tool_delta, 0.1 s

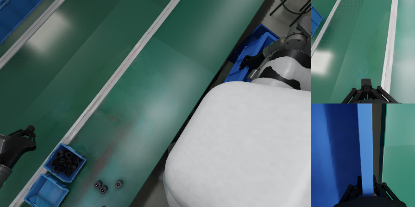R 401 782 336, -25 97 -2, -83 -21 52, 16. L -409 606 52, 11 56 82, 92 25 -29, 0. Camera 889, 0 98 22, 100 0 0

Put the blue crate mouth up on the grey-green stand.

R494475526509501500484 L500500500500500500500
